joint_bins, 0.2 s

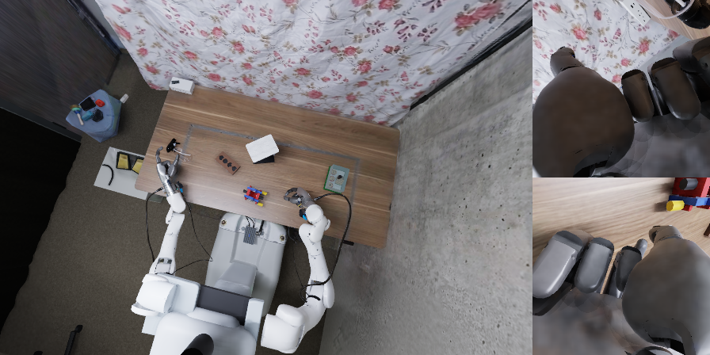R joints -51 -36 -13 -122 -22 -60 59, 476 -145 100, -22 74 -63, -69 34 64, 10, tips -23 -160 231, -22 -177 230, 0 -139 141, 17 -145 132, 34 -150 121. L joints 70 16 -10 -83 7 -16 38, 542 499 142, 98 -18 -10, 19 98 2, 83, tips -53 123 236, -54 222 233, -8 139 139, 10 147 132, 30 150 125. Camera 310 -83 1305, 19 5 -98, 25 -97 0

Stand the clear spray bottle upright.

128 128 128 128 128 128 128 27 128 128 128 128 128 128 128 128 128 128 128 128 128 128 128 133 145 127 131 135 126 117 225 128 128 128 128 128 128 128 128 128 128 128 128 128 128 128
